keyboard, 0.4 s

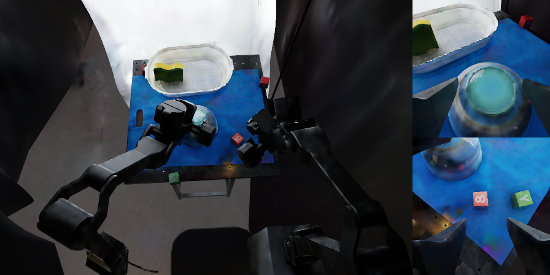R 139 718 329, -35 85 40, 76 0 65, 49. L -42 731 415, 37 57 73, 89 2 -46, 79. Camera 817, -1 91 42, 100 1 0

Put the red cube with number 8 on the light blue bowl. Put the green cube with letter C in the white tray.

R> a12 f12 w11 k1 q1 l1 L> a5 r19 s12 k4 q3
